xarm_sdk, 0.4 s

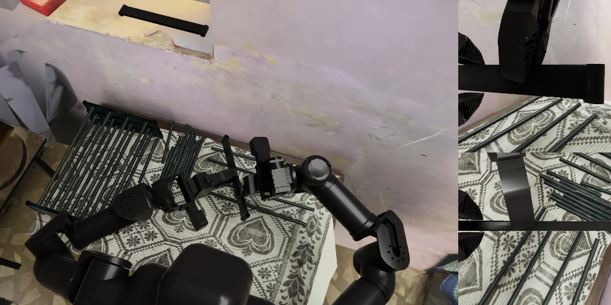R 393 19 214, 0 42 -91, 48 -80 -37, 15. L 442 62 206, 65 -67 -36, -19 32 -93, 35. Camera 12 -63 1303, 42 13 -90, 30 -95 0
right.set_servo_cartesian([392.7, 19.3, 214.4, -158.1, -11.3, 26.6])
right.set_gripper_position(134)
left.set_servo_cartesian([441.6, 62.0, 205.9, -111.3, 4.7, -137.6])
left.set_gripper_position(313)

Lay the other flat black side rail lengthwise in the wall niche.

right.set_servo_cartesian([389.2, 20.2, 217.0, -157.3, -11.0, 27.1])
right.set_gripper_position(286)
left.set_servo_cartesian([441.7, 61.9, 205.8, -111.3, 4.6, -137.7])
left.set_gripper_position(3)
